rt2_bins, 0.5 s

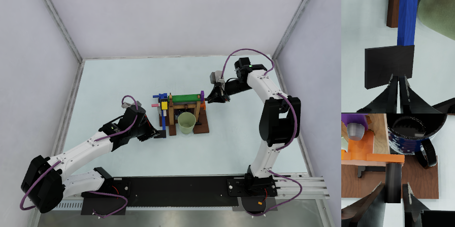R 354 -145 149, -2 88 -47, 100 5 6, 13. L 215 92 110, 53 -43 -73, 17 -79 59, 0. Camera -185 7 961, 50 2 -87, 0 -100 -3

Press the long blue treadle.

0 128 128 127 128 128 128 255 129 128 128 127 127 128 255
